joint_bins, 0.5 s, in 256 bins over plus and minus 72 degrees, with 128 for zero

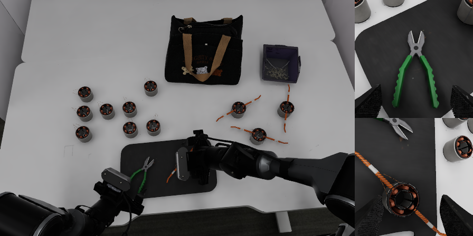R joints 46 106 -52 -1 4 -48, 274 20 77, 35 46 -81, 91 1 41, 62. L joints -28 93 -1 5 -44 1, 210 184 41, 58 -38 -72, -54 -84 0, 72. Camera -3 56 897, 44 -2 -90, -7 -100 -1

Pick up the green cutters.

128 137 102 130 167 97 160 128 128 128 128 128 128 183
